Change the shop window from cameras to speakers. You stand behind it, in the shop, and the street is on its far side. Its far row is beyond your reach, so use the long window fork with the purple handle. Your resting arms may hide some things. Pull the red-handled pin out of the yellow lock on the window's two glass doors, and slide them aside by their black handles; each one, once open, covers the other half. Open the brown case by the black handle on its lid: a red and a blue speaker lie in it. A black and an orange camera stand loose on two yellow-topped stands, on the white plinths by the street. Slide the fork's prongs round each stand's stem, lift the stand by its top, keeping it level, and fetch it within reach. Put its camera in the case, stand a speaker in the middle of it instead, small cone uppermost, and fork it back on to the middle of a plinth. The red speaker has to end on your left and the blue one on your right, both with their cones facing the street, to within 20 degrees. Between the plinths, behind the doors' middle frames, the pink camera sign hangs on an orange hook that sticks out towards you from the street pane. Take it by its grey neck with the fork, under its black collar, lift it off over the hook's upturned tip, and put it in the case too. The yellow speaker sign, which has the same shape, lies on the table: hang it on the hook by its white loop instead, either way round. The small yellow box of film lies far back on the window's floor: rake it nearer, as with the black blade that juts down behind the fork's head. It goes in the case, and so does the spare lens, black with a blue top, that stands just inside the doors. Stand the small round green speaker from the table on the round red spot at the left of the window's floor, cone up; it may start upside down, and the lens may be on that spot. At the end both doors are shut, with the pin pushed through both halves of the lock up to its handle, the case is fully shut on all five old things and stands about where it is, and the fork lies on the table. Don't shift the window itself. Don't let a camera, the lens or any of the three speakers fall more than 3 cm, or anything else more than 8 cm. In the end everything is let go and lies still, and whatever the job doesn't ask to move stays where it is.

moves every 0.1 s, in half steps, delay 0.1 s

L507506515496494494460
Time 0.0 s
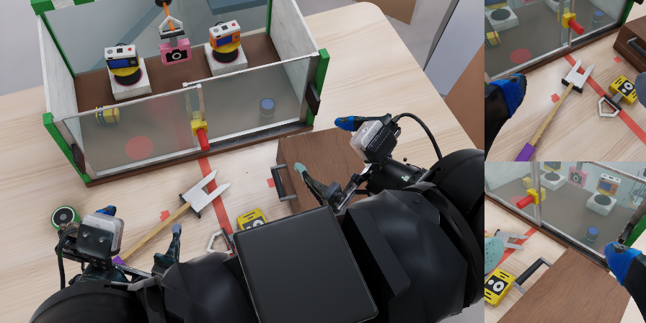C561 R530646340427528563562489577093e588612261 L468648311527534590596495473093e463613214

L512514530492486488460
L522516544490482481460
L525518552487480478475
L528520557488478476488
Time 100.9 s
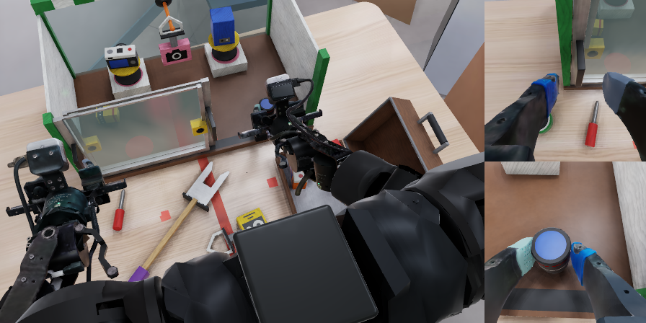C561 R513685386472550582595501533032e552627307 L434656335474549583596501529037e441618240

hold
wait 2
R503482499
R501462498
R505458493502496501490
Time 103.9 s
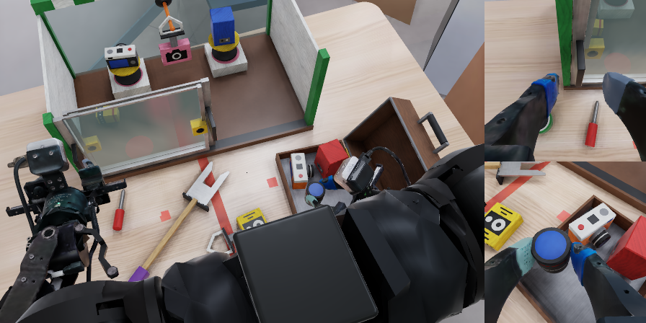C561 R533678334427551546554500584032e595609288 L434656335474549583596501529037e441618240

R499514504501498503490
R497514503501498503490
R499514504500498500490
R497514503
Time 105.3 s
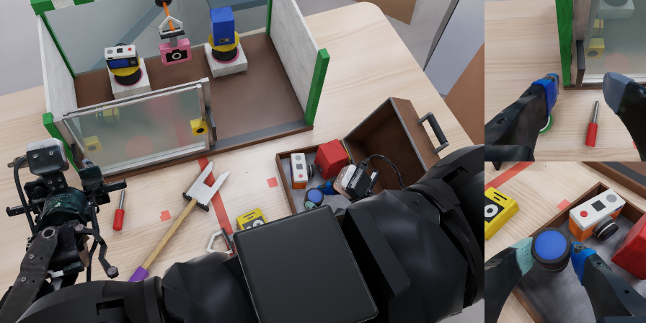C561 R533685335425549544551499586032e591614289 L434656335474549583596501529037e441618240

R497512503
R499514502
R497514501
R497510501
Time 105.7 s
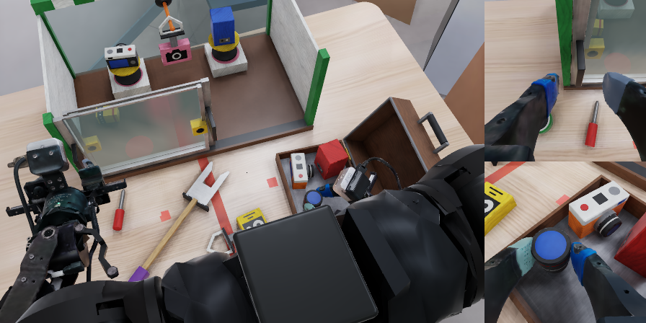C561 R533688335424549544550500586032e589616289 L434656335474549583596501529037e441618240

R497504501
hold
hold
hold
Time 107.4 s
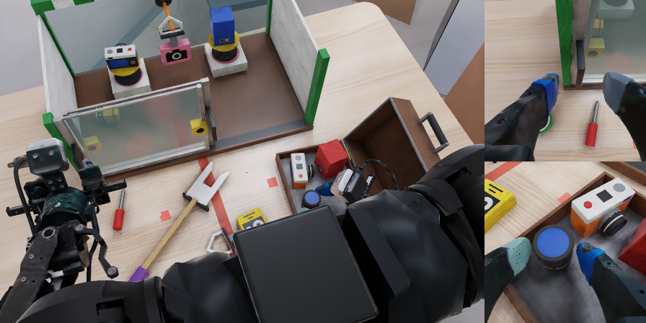C561 R532689335424549543550501587045e588617289 L434656335474549583596501529037e441618240

R500496504
hold
R510478495
R524458488
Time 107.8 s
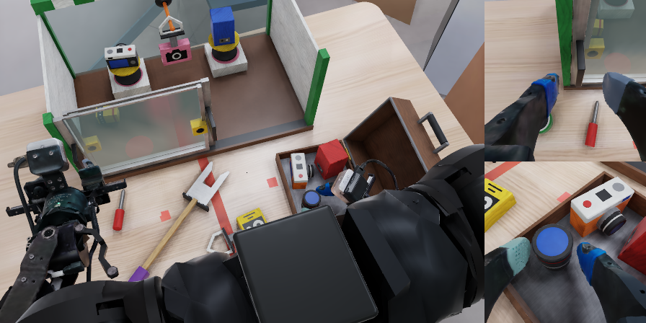C561 R532688334424548543550501587045e589616289 L434656335474549583596501529037e441618240

R525458490501502498500
R517470494499504497500
R497470501498508499500
R488468508498510499500
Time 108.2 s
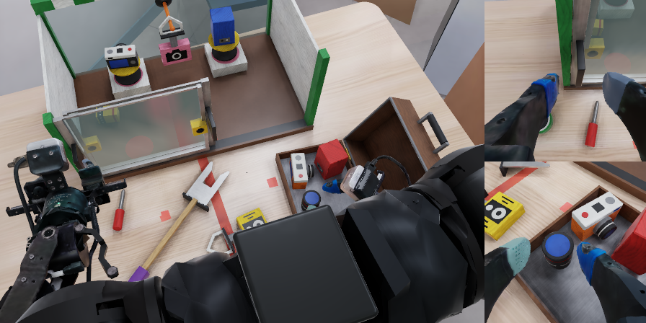C561 R534681333425548545552501586045e594611288 L434656335474549583596501529037e441618240

R461458519498518499491
R442450530497526497491
R429446529499526504494
R430450527498526506500
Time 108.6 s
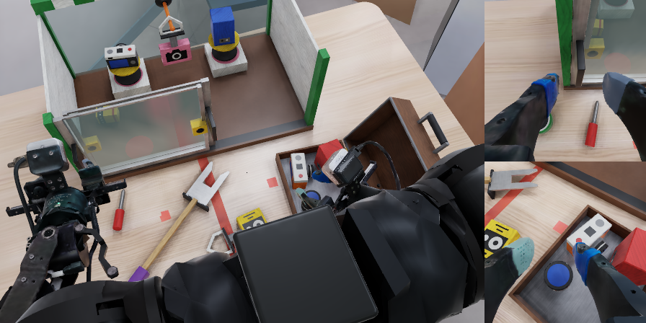C561 R527674337434552554563500577037e594610287 L434656335474549583596501529037e441618240

R434454529499526504500
R451464522502516505500
R451466522502514505500
R446468525497520501500
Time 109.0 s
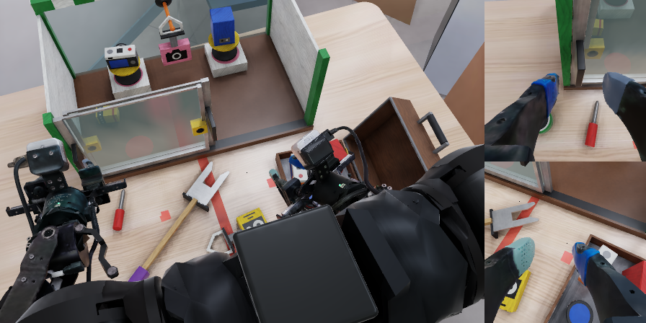C561 R518667341443553563575501566036e589616286 L434656335474549583596501529037e441618240

R429454529500522506500
R447464521502514507500
R445466520502516505500e443540494
R444468524500522500500e420546491
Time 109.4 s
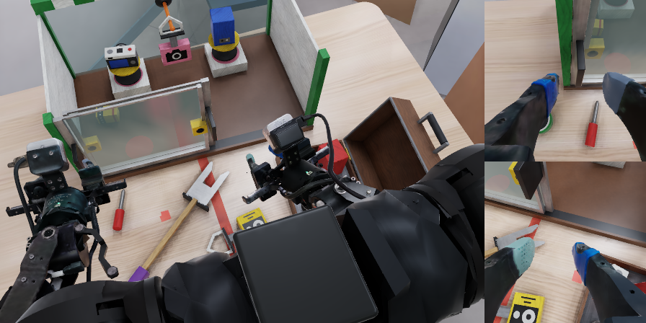C561 R508662345452554569583501556036e580624287 L434656335474549583596501529037e441618240

R428460527498526506500
R431464525502528507500
R428470520504524506500
R444490513505520504500e407520476
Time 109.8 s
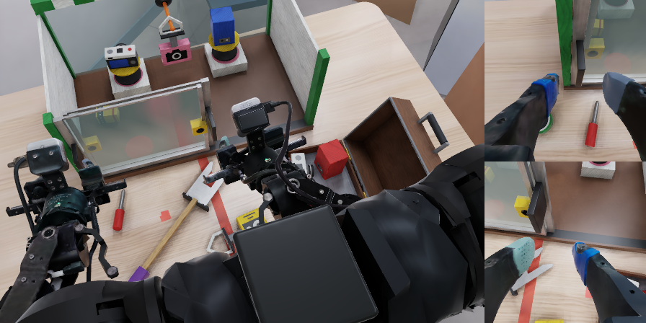C561 R497657350466554577592500540036e564631287 L434656335474549583596501529037e441618240

R455502511505516504500e418512463
R472526511499512504500
R482530515
R490524520
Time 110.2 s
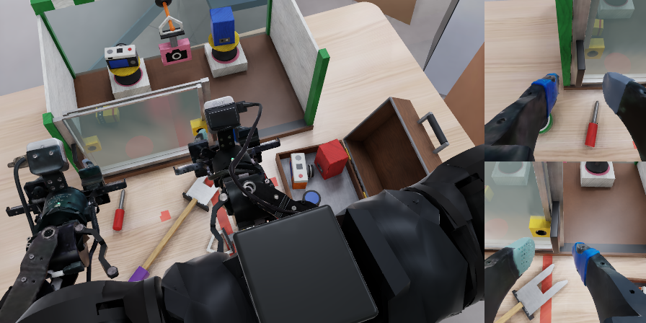C561 R490658353473550582595500531036e551633283 L434656335474549583596501529037e441618240

R494510517e478500490
R494508515e479500488
R496512511
R496516509
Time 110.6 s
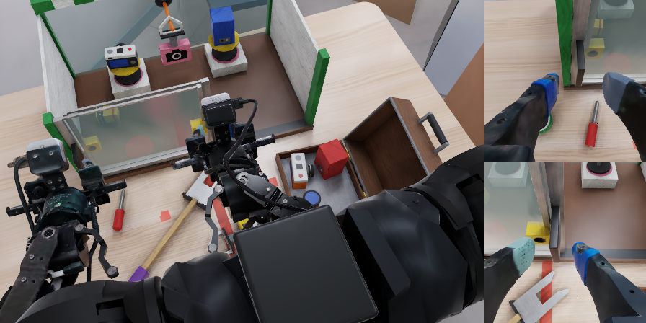C561 R489661356473550582595500531036e547633283 L434656335474549583596501529037e441618240

R498512512
R497508514
R497508514
R496506511
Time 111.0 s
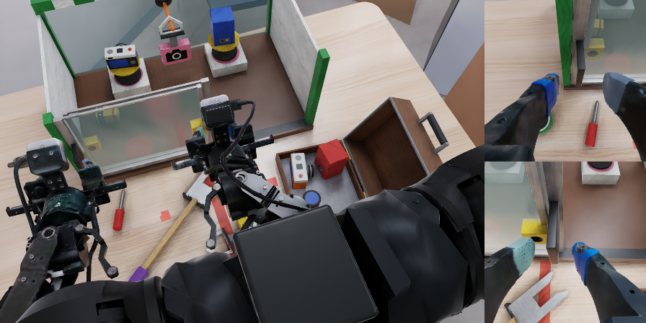C561 R488664358474551582595499531036e546633284 L434656335474549583596501529037e441618240

R497502507
hold
R501500503501500503464
R501500503501500503464
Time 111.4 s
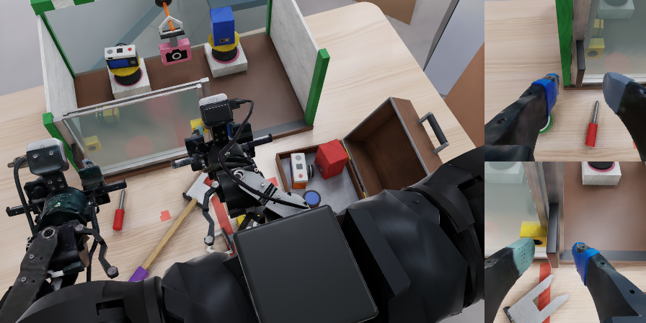C561 R488664359473550582595500531029e545633284 L434656335474549583596501529037e441618240

R502502501500500500479
R499502497500498500494
R499502497500498500494
R499502497500498500493
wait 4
R526500510
R555500518
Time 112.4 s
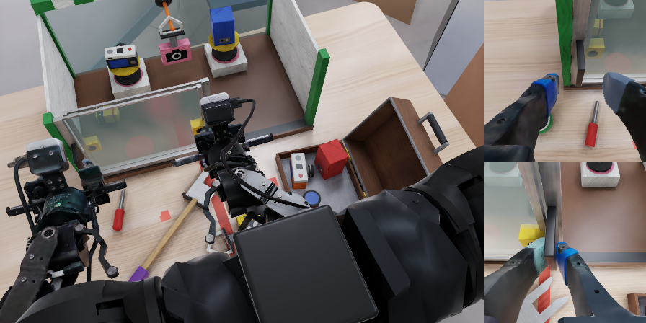C561 R488664359472550582595501531008e546633284 L434656335474549583596501529037e441618240

R552500515
R563500519501506498493
R573500523501506498493
R582502526501506498493
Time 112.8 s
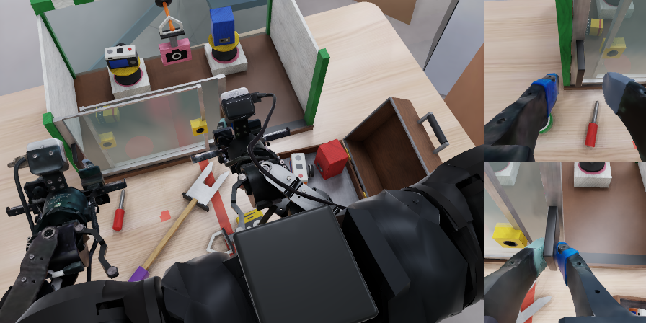C561 R496664362470550581594502534008e552633284 L434656335474549583596501529037e441618240

R584502527501506498493
R588502528499506497493
R586502528500508496493
R586502526501508496493
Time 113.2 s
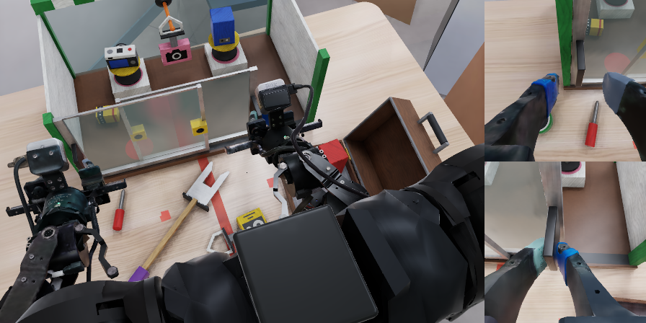C561 R509664366470549581594502534008e561632284 L434656335474549583596501529037e441618240

R586502526501506496493
R585502525500506496493
R559504518500508496493
R550502514500508496493
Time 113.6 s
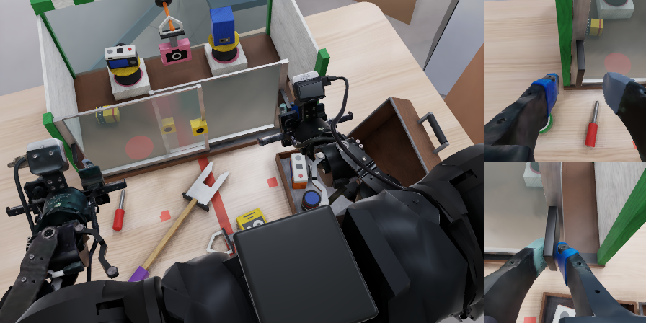C561 R522664370470549582594502534008e568630284 L434656335474549583596501529037e441618240

R546504513
R549502516501506498493
R542502514499506497493
R539504510499506497493
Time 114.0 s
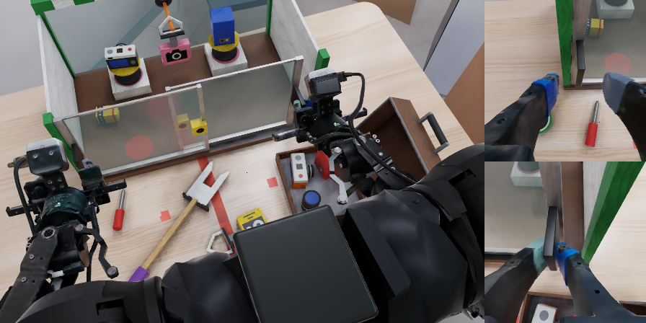C561 R528664372470549582594502533008e571629284 L434656335474549583596501529037e441618240

R533504510499506497493
R531504509499506497493
R529504509499506497493
R531504509499506497493
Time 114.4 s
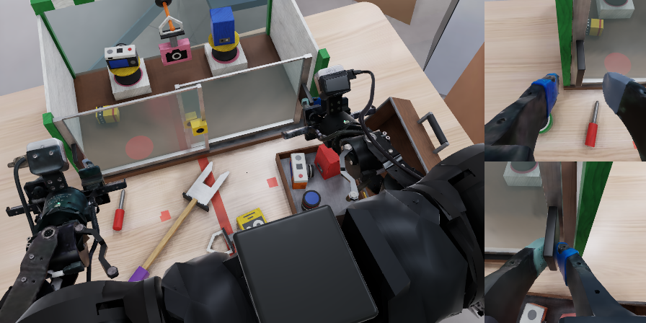C561 R531664373470549582594502533008e573628284 L434656335474549583596501529037e441618240

R531504509499506497493
R525504507499506497493
R518504504499506497493
R516504504499506497493
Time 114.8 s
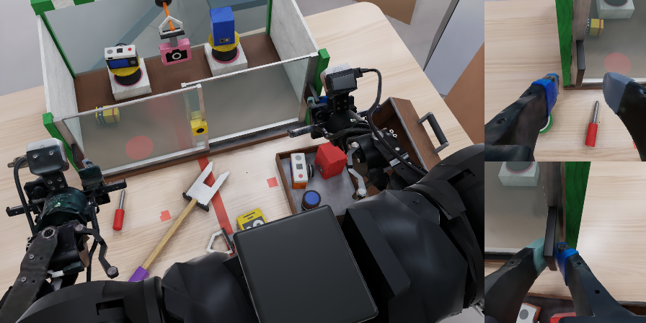C561 R533664374470549582594502534008e574628285 L434656335474549583596501529037e441618240

R516504504499506497493
R514504503499506497493
R514504503499506497493
R512504502
R510504502
R508504501
R506504500
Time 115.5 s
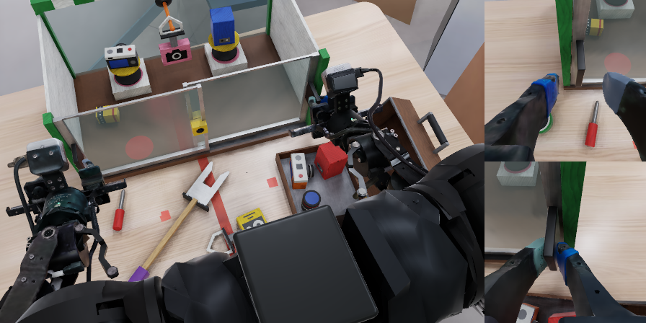C561 R534664374471550582594501533008e574628285 L434656335474549583596501529037e441618240

R506504500
R506504500
R506502502
R506502502
R506504500
R506504500
R506504500
R506504500
R506504500500504500527 L496514516
R506504500500504500527 L492528533
R502500501500500500519 L492532538
R494494500 L490530537
R498476482 L492518521
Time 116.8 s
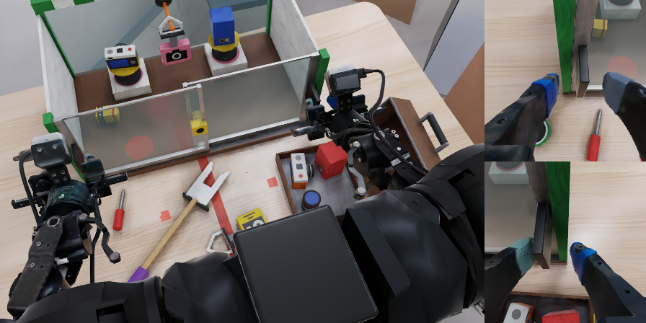C561 R536665374473551582595501530033e575627284 L432661341473550583595500530037e443621245

R503460465 L497508507
R505458459 L500502500502502501462
R505466459502496501500 L500500500502502501462
R499458461507488503500 L500500500500500500477
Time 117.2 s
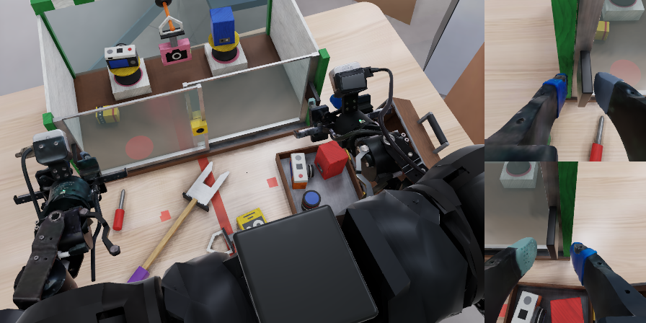C561 R536657369472549582595501531033e578625280 L432663343474549583595500530015e444623247

R495452457509482504500 L498500499498500499492
R489444455512476507500 L497502497498500499492
R487442455514472507500 L501502498500500500492
R493462467509480504500
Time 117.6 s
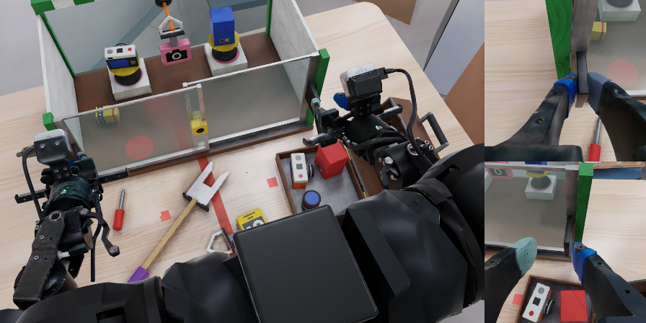C561 R535647362460541582591503542033e584620274 L432663343475549584596500529008e444623247

R490464469509480504500
R485452465512474507500
R489462472509480505500
R492472476507484503500
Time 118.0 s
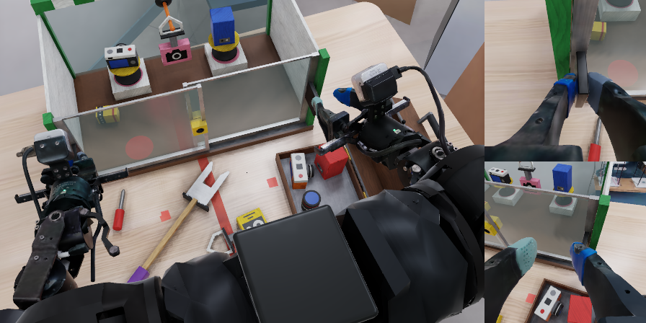C561 R533638356447532578583503555033e589615270 L432663343475549584596500529008e444623247

R490468475509484505500
R491470478507484505500
R492478480506486502500
R492482486506490502500
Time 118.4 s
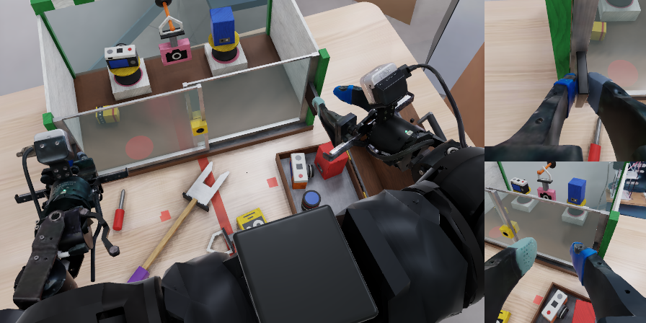C561 R532632353439526575578502563033e592611268 L432663343475549584596500529008e444623247

R492486486504492501500
R493486489504492501500
R493484489503492503500
R493484489503492503500
